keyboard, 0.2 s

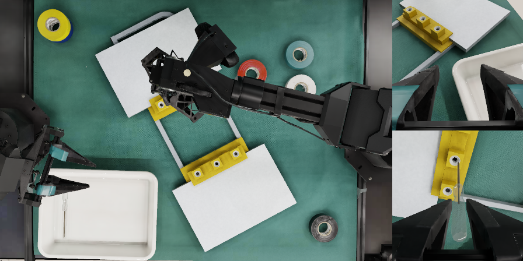R -26 712 69, 2 100 -2, 66 -3 -75, 10. L -212 688 -105, 88 37 -30, -32 1 -95, 39. Camera 884, 2 100 -2, 100 -2 0

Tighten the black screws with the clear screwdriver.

R> a2 s2 q24 j1 x10
